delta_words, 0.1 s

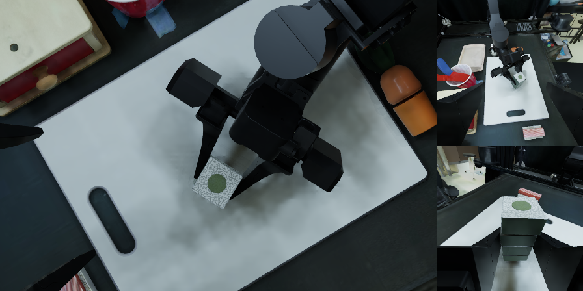R 2 637 18, -51 42 -75, -85 -10 52, 34. L -112 417 0, 69 65 31, 42 -1 -91, 86. Camera 702, 0 100 8, 100 0 0

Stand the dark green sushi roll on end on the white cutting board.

R down 3 tipnear 7 cw 1 tipright 1 close 7 L right 0
